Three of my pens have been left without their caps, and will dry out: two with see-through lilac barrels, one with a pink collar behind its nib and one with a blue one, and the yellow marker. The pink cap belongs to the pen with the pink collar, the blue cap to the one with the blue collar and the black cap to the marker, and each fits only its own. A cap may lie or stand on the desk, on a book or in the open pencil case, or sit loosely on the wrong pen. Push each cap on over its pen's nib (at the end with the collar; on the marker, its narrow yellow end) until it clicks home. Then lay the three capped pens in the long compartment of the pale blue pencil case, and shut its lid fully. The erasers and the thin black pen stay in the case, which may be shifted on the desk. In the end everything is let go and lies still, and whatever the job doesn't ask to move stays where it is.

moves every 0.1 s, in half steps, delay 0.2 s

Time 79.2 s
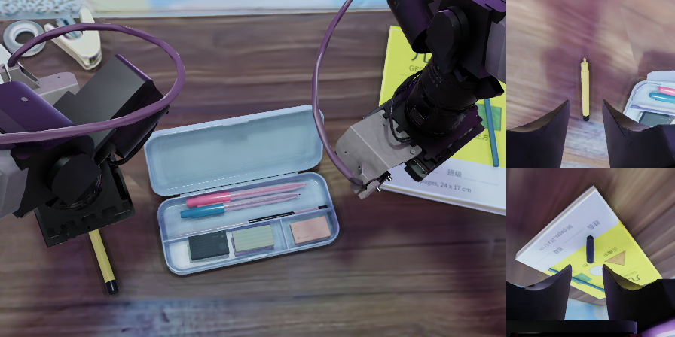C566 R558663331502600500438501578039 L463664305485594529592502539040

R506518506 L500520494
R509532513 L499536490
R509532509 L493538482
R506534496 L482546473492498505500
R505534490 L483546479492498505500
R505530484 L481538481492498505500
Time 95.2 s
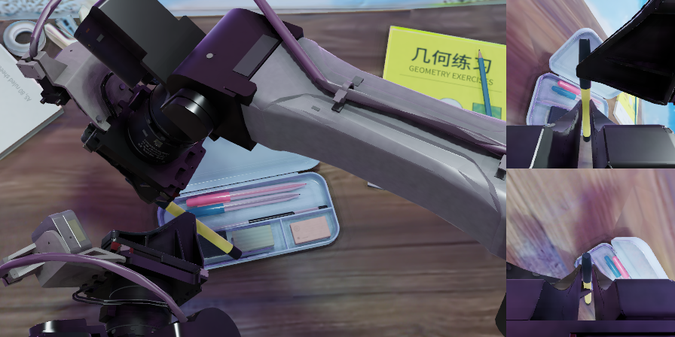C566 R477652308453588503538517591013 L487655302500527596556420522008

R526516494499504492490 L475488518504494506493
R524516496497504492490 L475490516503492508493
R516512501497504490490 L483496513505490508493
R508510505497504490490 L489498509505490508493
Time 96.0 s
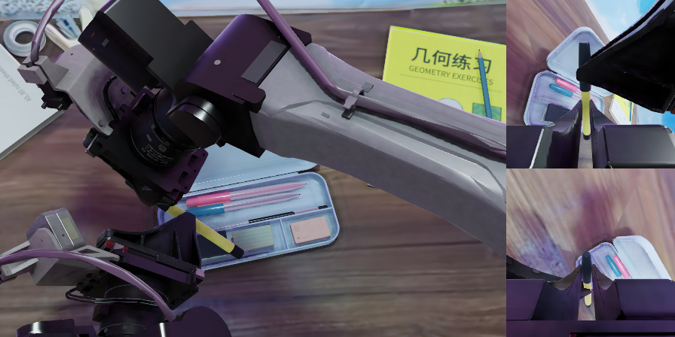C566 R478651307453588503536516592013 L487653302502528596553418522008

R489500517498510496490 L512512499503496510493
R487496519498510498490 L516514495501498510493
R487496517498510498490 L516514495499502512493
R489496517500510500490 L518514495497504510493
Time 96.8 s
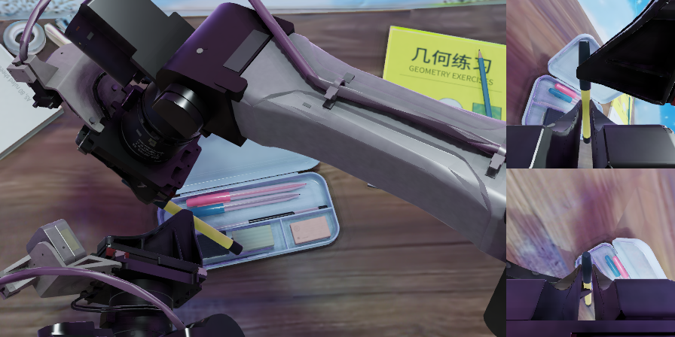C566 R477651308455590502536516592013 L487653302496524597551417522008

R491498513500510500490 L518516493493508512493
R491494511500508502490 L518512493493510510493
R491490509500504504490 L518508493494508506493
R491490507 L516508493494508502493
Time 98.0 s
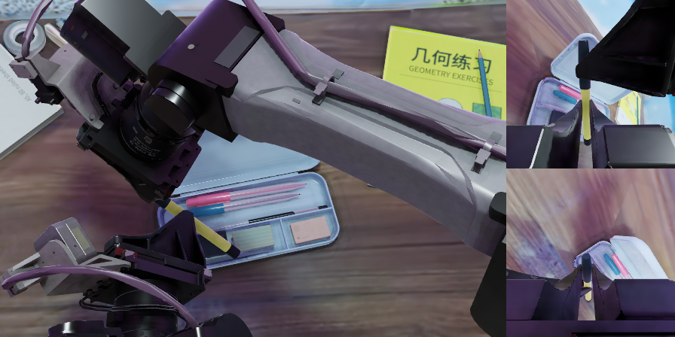C566 R478652309459591502541516590013 L487655303494523597558421522008

R494492502 L510504497496504496493
R494492502 L508504495496504496493
R494494502 L508504495496504496493
R494494502 L508504495496504496493
R494494500 L508504497496504496493
R494494500 L508504495496504496493
R494494500 L508504495496504496493
R494494500 L508504495
R494494500 L508504495
R494494500 L508504495496504496493
R494494500 L508504495496504496523
R494494500 L508504495496504496523
R498496498 L504502496498502498517
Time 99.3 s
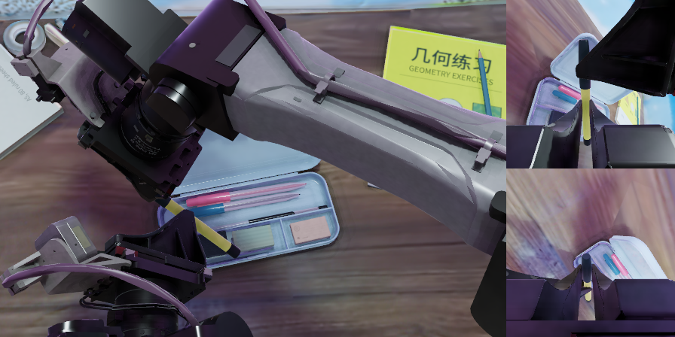C566 R477652309457590503541516590013 L488655303496524597557421522013

R520506493499498490490 L484494507506492502500
R520506497501498490490 L477490511510490503500
R514504501503498492490 L477490511510490503500
R508502505504500496490 L479492509508490505500
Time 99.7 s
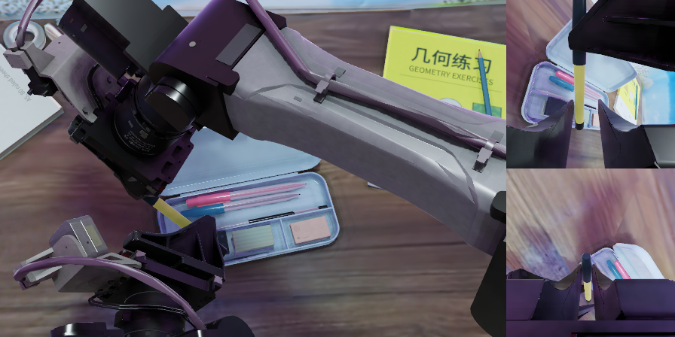C566 R475651309455589501540519590013 L491656301502529596556421523030

R506502506504500496490 L483488479508500505500
R506500506506500496490 L491482449506508502500
R534506508504496494490 L503484458504510498493
R561510510505492492490 L509488485503506490493
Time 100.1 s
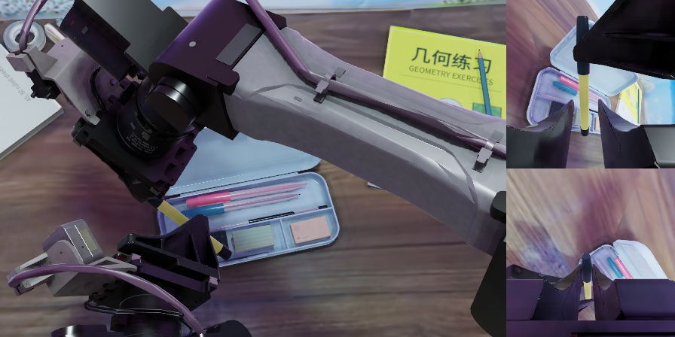C566 R476652309456590502540518590013 L489656298500527596561424521030

R588516508503488492490 L510498503500502494495
R578512509502492494490 L502508502
R579506513502488494490 L504512500497506508492
R584506510503484492490 L510514499495508510492
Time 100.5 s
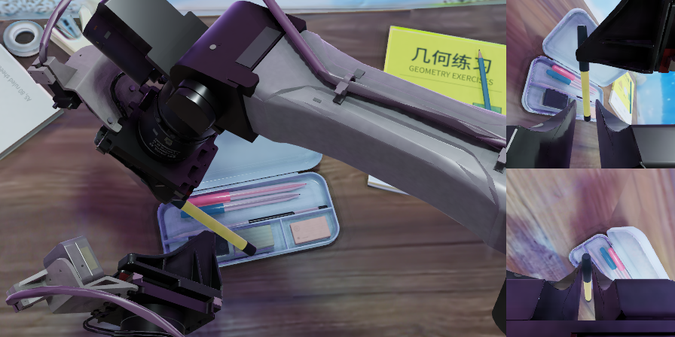C566 R485653310460592502537515592013 L492653296504525597556419518023

R596508508501482490490 L510518497495508514500
R578506505501486492490 L508518499493508512500
R574496507501480490490 L514508495493508510494
R580490505501474484490 L521500491493510508494
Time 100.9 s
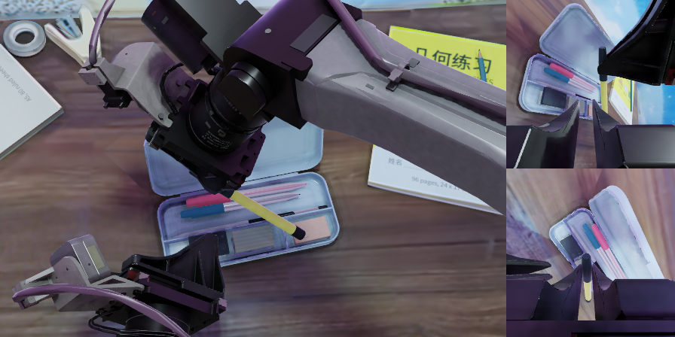C566 R497653313464593502532511594013 L493654296506525597558421518015

R579486511501472484490 L523496489494508506500
R553470520507466484490 L523492486494510506492
R526456524511460483490 L525488480494510506492
R485464521515456481490 L530484474494512504500
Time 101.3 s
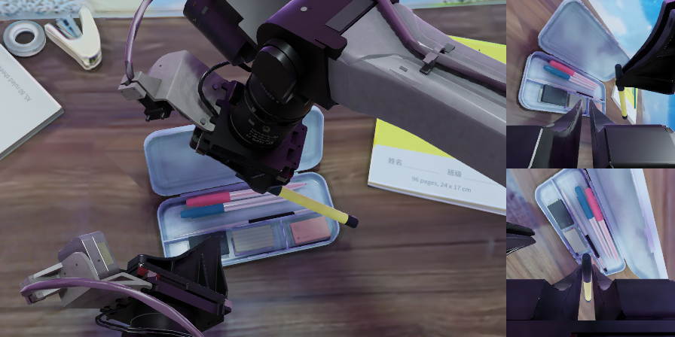C566 R509652312476597494520511597013 L495654295506528596562423518001

R459494513512454475490 L532480472494510500500
R446540494506458470490 L528482472492510495500
R443566486506464470490 L526482474492508493500
R451568487506472474490 L524486478492508493500
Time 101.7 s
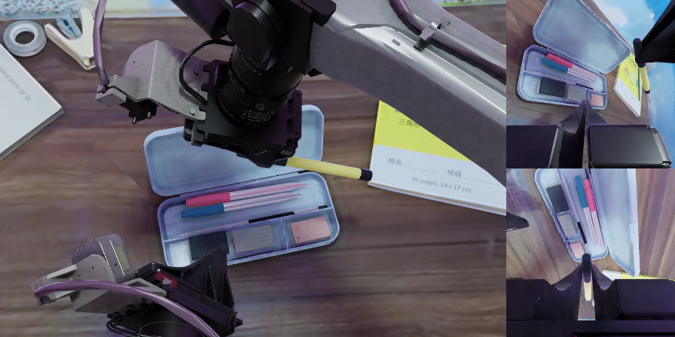C566 R504645314485599497498502600013 L497652292509530595567427516000

R472548492503484480490 L519486483495506492500
R484544495503488486490 L517490485494506494500
R488544497503492488490 L515490485496504496500
R486550493501492488490 L517490485496504496500
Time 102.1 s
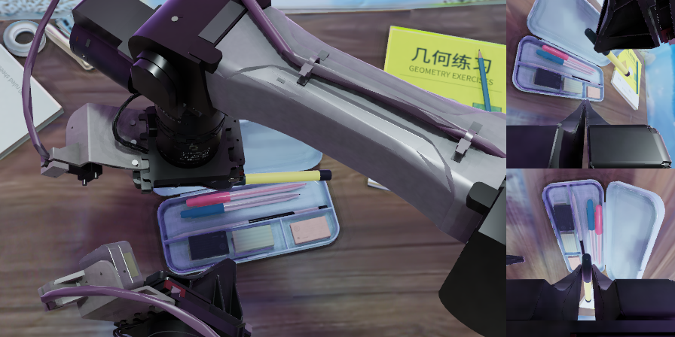C566 R497652311495600498485501599013 L499652289511532594567428516000

R487554489499492488490 L517490487496504494500
R489550491499494490490 L513494489496504496500
R492542493499496492490 L511498491496504498500
R497542492499496492490 L511498491496504498500
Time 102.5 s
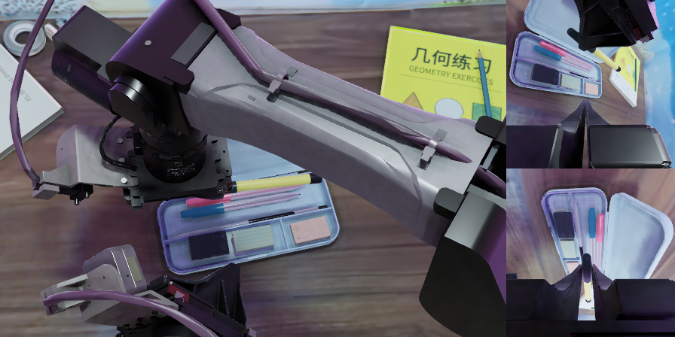C566 R494657310498600499481500598013 L500651288512532594567427516000

R497542492499496492490 L511498491496504498500
R499544490497496490490 L513498489496504498500
R503548488497496488490 L513498489496504498500
R505546490497498488490 L513498491496504498500
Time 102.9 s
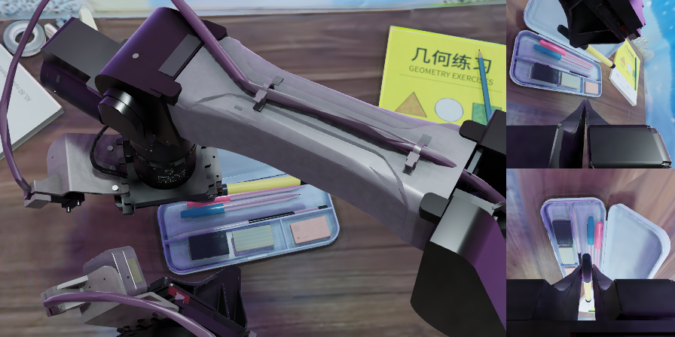C566 R492658309498600501480499598013 L500651288513532594567427516000

R507538492497498490490 L511500493
R509534493497498492490 L509500493
R508532495497500492490 L509500493
R511532493495500492490 L509500493
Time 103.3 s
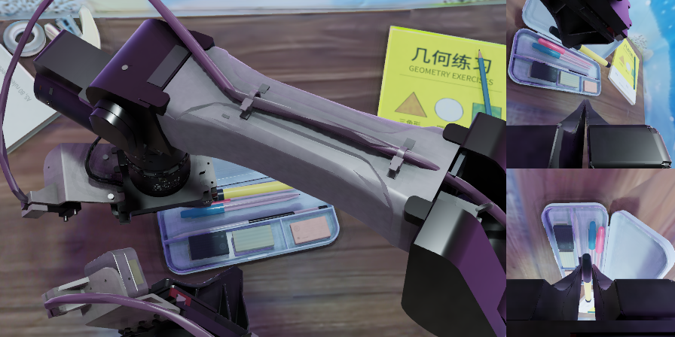C566 R491660309499600501478499598013 L501650287513532594566427516000

R511532491495500490490 L506500494
R511530493495500492490 L504500496
R508520495496500494490
R504508496
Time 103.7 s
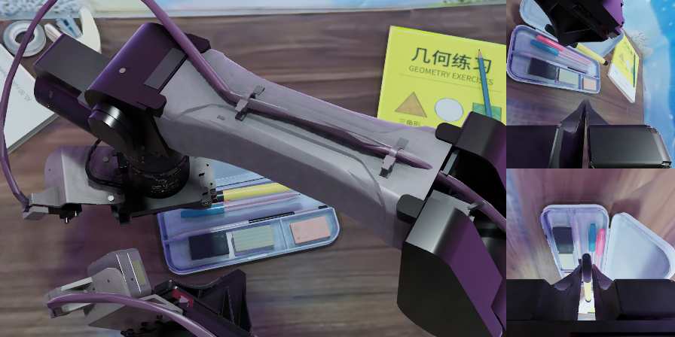C566 R492663308502600500478501598013 L502651287514533593566427516000

hold
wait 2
R504514500
R506530498
R508534499
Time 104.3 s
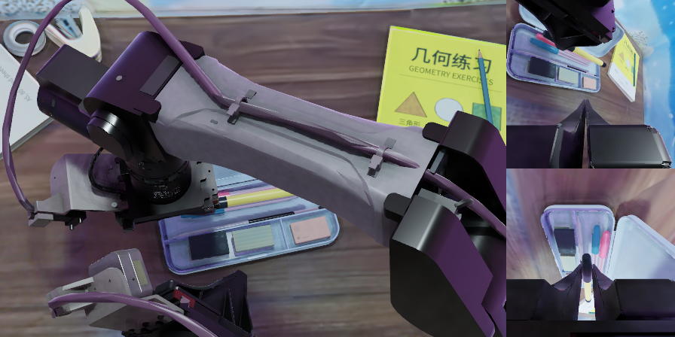C566 R492665308503600499478501598013 L502650286515534593566427516000

R506528498
R502518502
R502514502
R502512502
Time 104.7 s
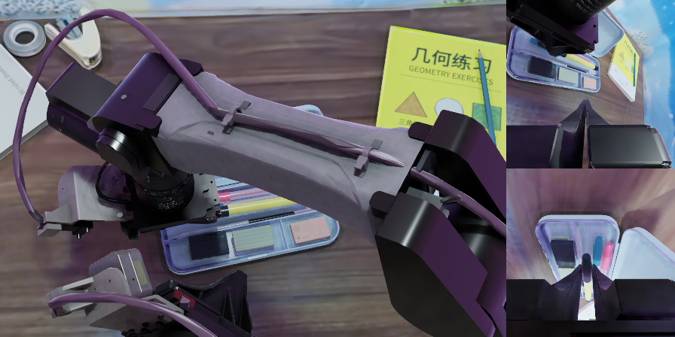C566 R493671308503600499478502598013 L502650286515534593566427516000

R502510502
R502506500
R502504502
R502504502500500500514
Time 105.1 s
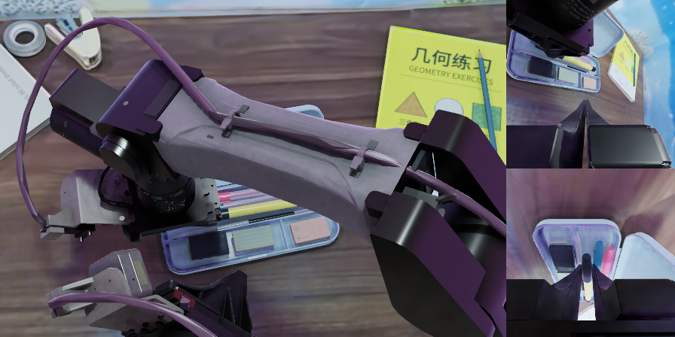C566 R493672308503600499478501598013 L502650286515534593566427516000

hold
hold
R502500502500500500491
R500500502500500500491
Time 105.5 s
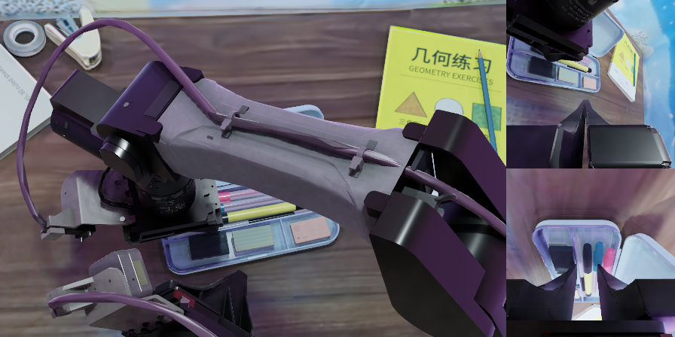C566 R493673308503600499478501598026 L502650286515534593566427516000

R500500502500500500495
hold
hold
hold
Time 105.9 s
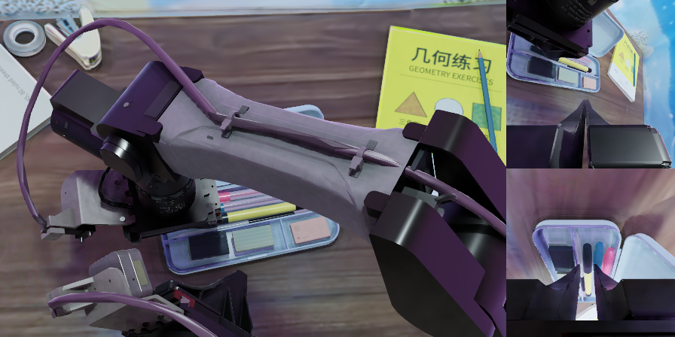C566 R493673308503600499478502598017 L502650286515534593566427516000

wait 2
R500490500
R500480500
R498458502
R494436504
R493418522503502512495
R500410536503504520495
R511400543502506524500
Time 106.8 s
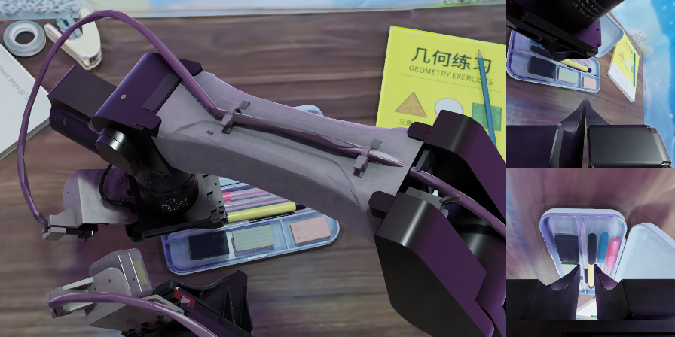C566 R494668307506600498478504597015 L502650286515534593566427516000

R505410538502506524500
R501404546504504528500 L512504503492500499500
R501408550502502530500 L524506504486502499500
R508404563500504530500 L536510504480502499500
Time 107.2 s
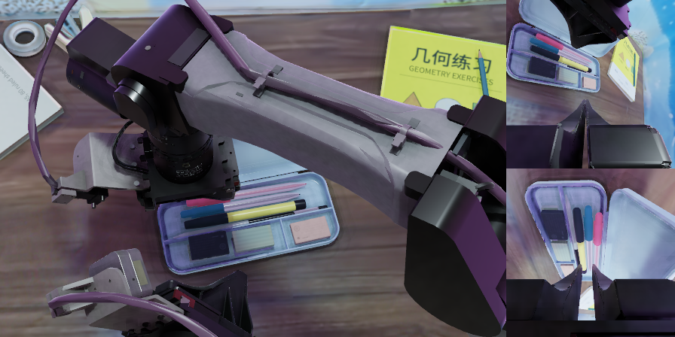C566 R498661313502600497481503598013 L502650286515534593567427516000

R503418548500504526500 L524516506482502499500
R498430554502504528494 L516530505480502499500
R500444556498502528494 L512544503478502499500
R505446573496504528500 L516552501476502498500
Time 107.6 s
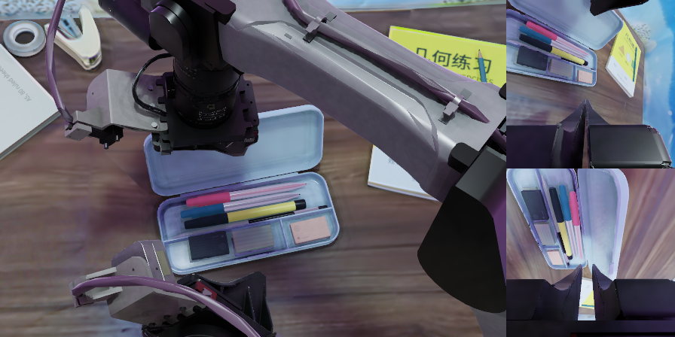C566 R500652323493600498484501599009 L507651286516541590566428520000

R504464554497502522500 L514538501482502497500
R496496554494502524496 L510544507480502497500
R488510555492502528500 L505552512478502497500
R484514563492504530500 L499566514476502500500
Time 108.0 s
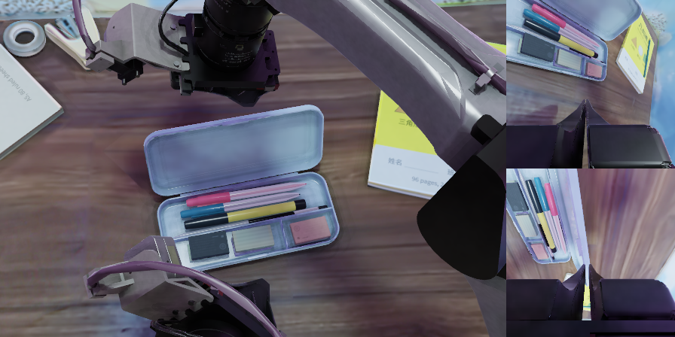C566 R503647333484599498487500599000 L509656286518548586566429526000

R489506549494504526500 L492560505480504505500
R480510523497504522500 L482558507483506509500
R472510504499502522500 L479554511485506509500
R477518490495502518500 L475554514485504511500
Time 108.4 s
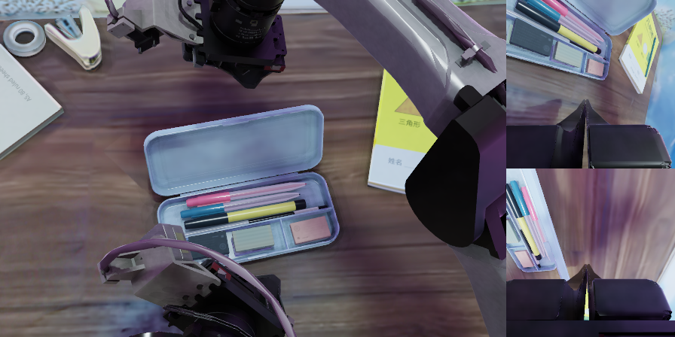C566 R502652342475597497490501599000 L511661288521554581562428532000

R485508483493502516500 L475554510487504513500
R485490487497504516500 L478548507489506511500
R485478489499504516500 L478544505489506509500
R487470489501504516500 L476542506491504511500
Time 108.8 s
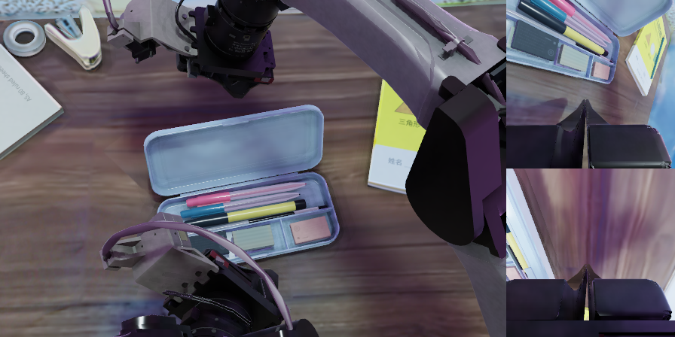C566 R500661342472596493489504599000 L511664291521558579562430535000

R487466491501504516500 L476542506491504511500
R487466491501506516500 L478540507491504509500
R485466491501506516500 L478540505491504509500
R489462491499506514500 L476536502493504510500
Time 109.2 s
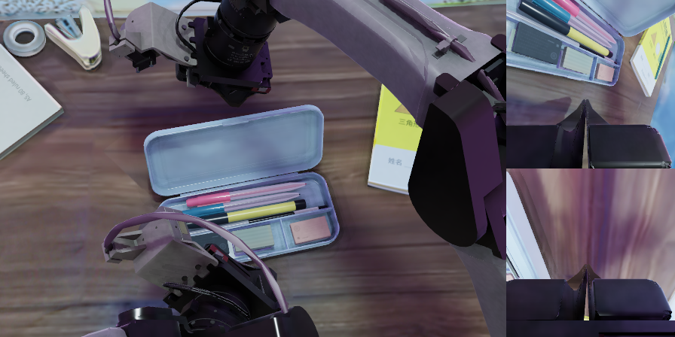C566 R499665342470595493489503599000 L511666292522560577562431537000

R489456491499504514500 L476534500493502510500
R488454493501504514500 L476532498495502510500
R490454493501504512500 L478530501495502510500
R490454493501504512500 L478530501495502510500
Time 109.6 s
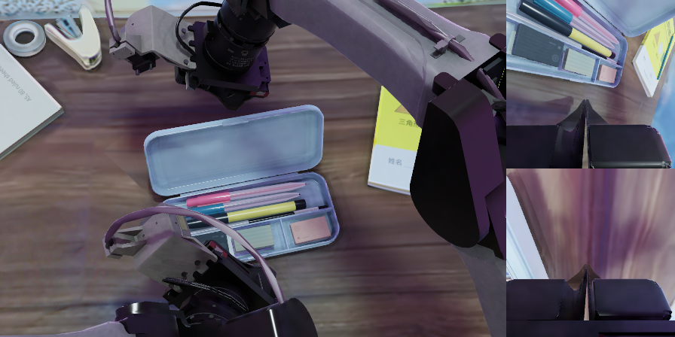C566 R499666342469595493489504599000 L511667292522561576562431537000

R490454495501504512500 L478530501495502510500
R492458495501504510500 L482522499497502508500
R496474498501504508500 L490512499
R500490498 L496504500
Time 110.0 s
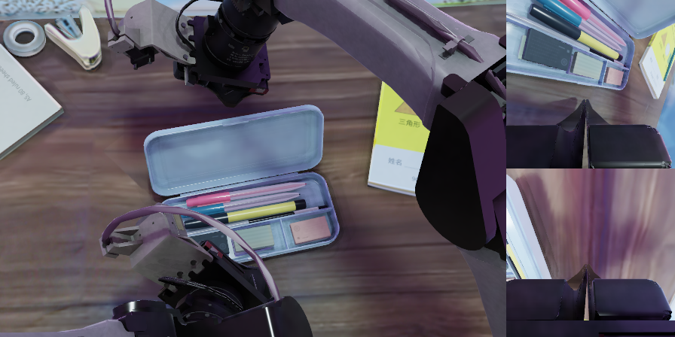C566 R498661341465594494490503599000 L508670292520563575565434538000

R502504498
R502506502
R502506504
R502504504
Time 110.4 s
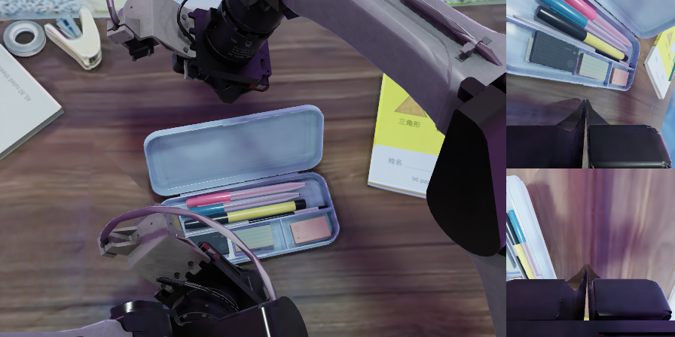C566 R497659340464593494491503600000 L508671292520564574566435538000

R502504504
R502504502
R502504502
R502504500
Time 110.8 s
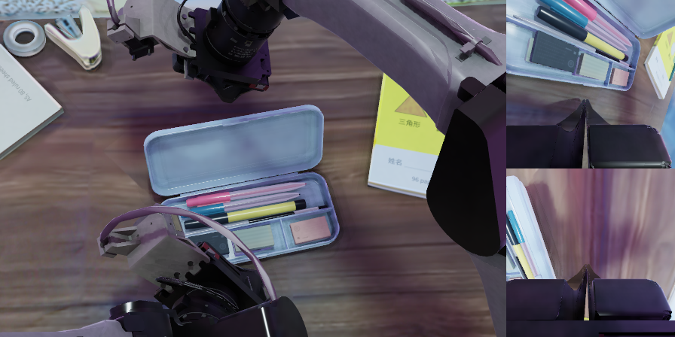C566 R497659341463593495492502600000 L508671292520564574566435538000

R502504500
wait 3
R502502494 L499514508
R503502488 L497528514
R505498484 L491530519
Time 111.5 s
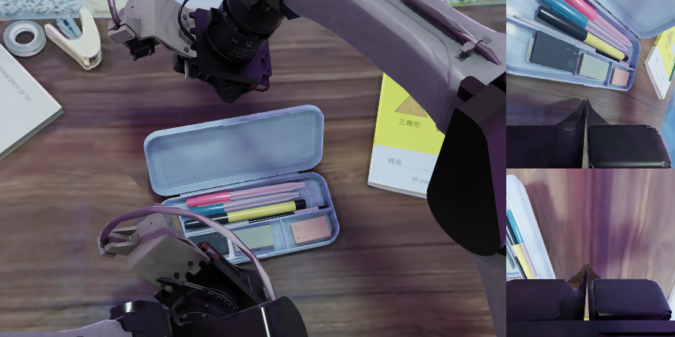C566 R498660341463593494492503600000 L508671293521563575565434538000

R501486484 L489524519498502506500
R502470472504498500500 L495510512
R503464458 L496510502498504506500
R506456440504496498500 L496510498498504504500
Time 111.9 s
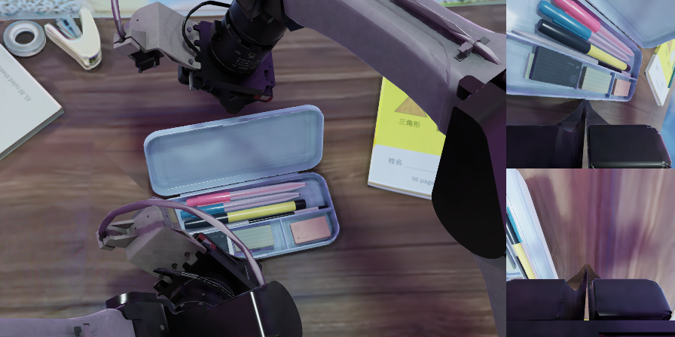C566 R500662338465593493492505600000 L507674296520563575564433538000

R507450428504494498500 L498510498
R500460442504494496500 L496510496
R500472438504494496500 L496510496
R509484426502494494500 L496510496
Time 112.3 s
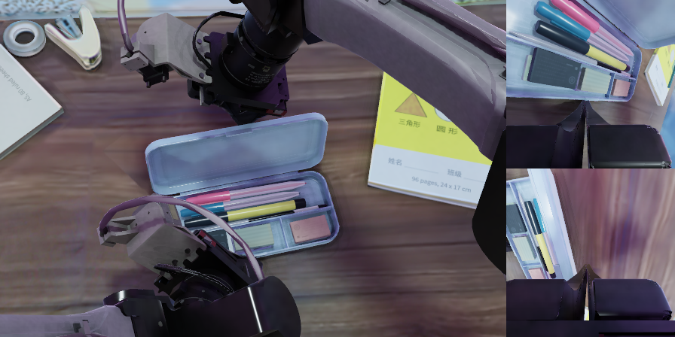C566 R502655330464593493490503599000 L508674297521562575564433538000

R514494417503492492500 L496510496
R509494418503492492500 L496510496
R509504428505492492500 L495500486
R509516432505494492500 L494490474
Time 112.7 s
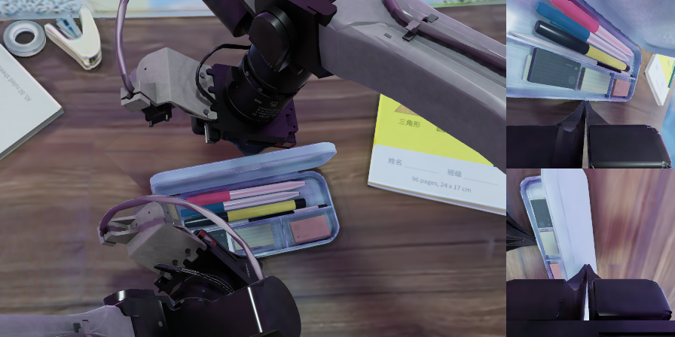C566 R504655318467594492487504599000 L508674297521562575564433538000

R510526439505494492500 L495470452
R510534441503494492500 L496450434
R507522462502496494500 L509452449501500492500
R506524468502496494500 L521438457503496484525
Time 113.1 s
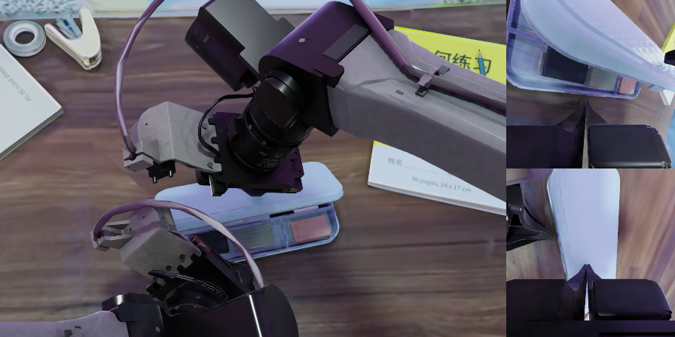C566 R506659308470595492483503599000 L503673291516566573570440538000

R502526476504496496500 L524426464505494480525
R502528472504494494500 L527420460505494478518
R502526476504494494500 L530422468508494474526
R501520482504496494500 L538416478508492470525
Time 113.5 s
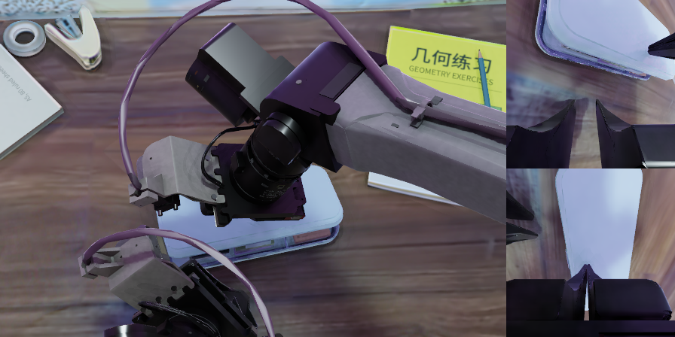C566 R507664304472596491482504598000 L500672283514568572574445538025

R501514488504496496500 L539416483508492470514
R499510490504496496500 L537422486508492472500
R497506492 L539426493510492473500
R497508492 L536432498510492473500
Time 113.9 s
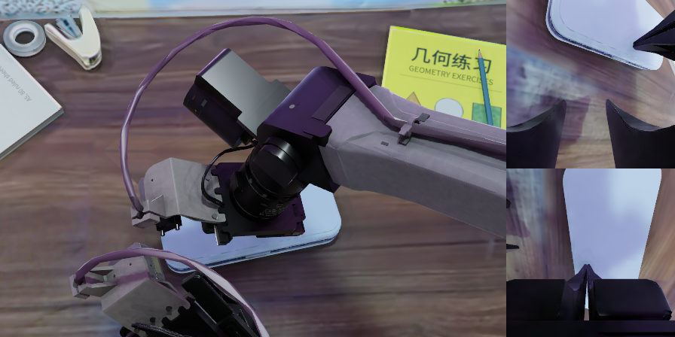C566 R508668302473596491481504598000 L501668279514568572573444539050

R496512494 L534436500510492475500
R499516492 L532438500508492476500
R499518492 L532440500508494476500
R499520492 L534440500508494476500
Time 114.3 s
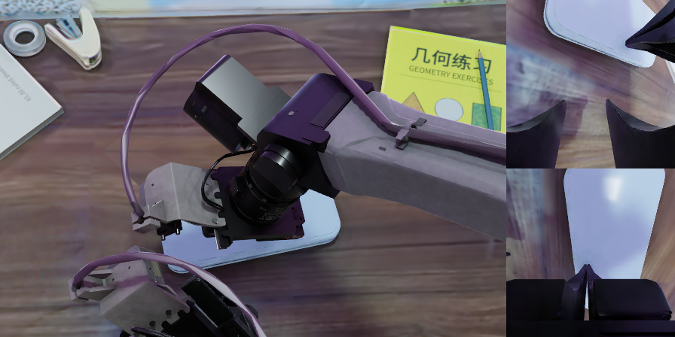C566 R508669302473596492480503598000 L501667278515568572573443538050

R501520490502496494500 L528448502507494480500
R501520490500496494500 L516470501505494488500
R503520490501496492500 L506488500502496496500
R503520490501496492500
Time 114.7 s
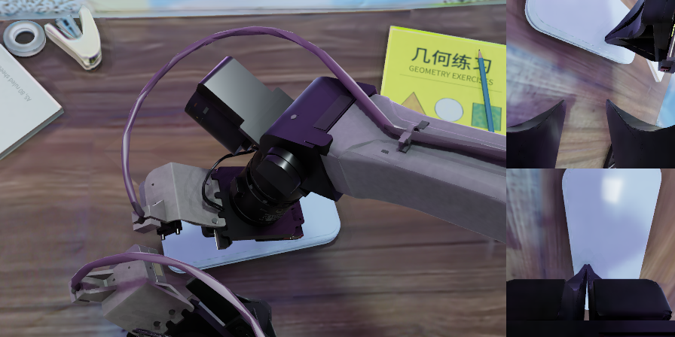C566 R507669302472596493481502598000 L505660279520564574566435538050

R501518490500496494500
R501520490500496494500
R503518490498496494500
R503518490498496494500
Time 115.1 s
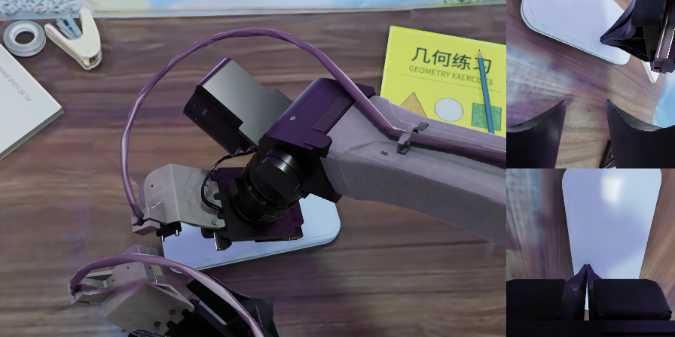C566 R507669302472596494480501598000 L505660279520563575566435538050

R503518490498496494500
R503518490498496494500
R503518490498498494500
R503518490498496494500
R503518490498496494500
R503488490498496494500 L500500500500500500500
R503458490498498494500
R504420494498498496530
R495384512506498504530
R490366523511498511540
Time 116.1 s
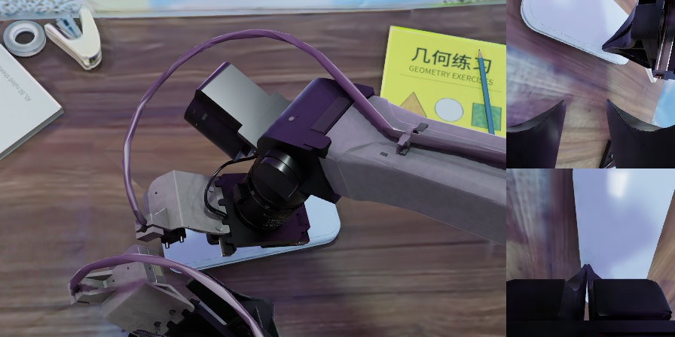C566 R511667299479597488480508598009 L505660279520563575566435538050

R496364526511496513521
R496406524511496511511
R493446522509496511500
R493470514506496506500
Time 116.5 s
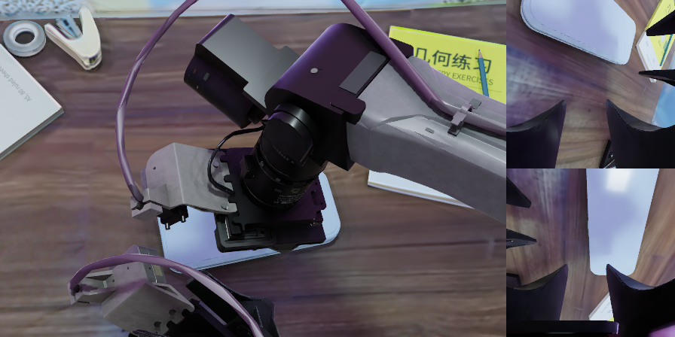C566 R511650300477597490480505598049 L505660279520563575566435538050

R495476512506498504500
R493476512506498506500
R493476512506498506500
R495478510506498504500
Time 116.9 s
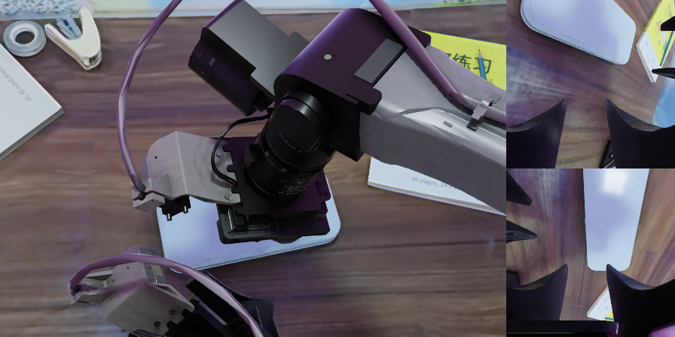C566 R511649300476597491480504598049 L505660279520563575566435538050

R497484508
R500490504
R500494502
hold
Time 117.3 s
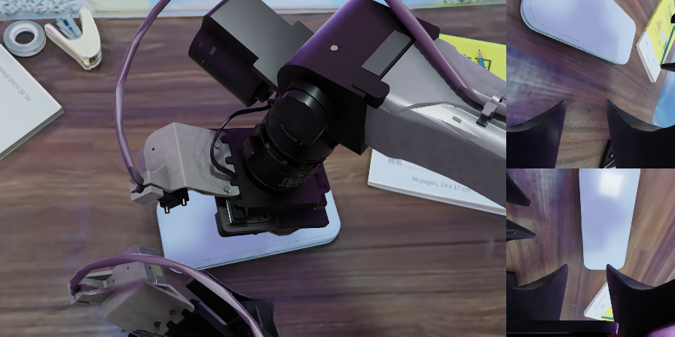C566 R510646302474596492479502598049 L505660279520563575566435538050

hold
hold
hold
hold
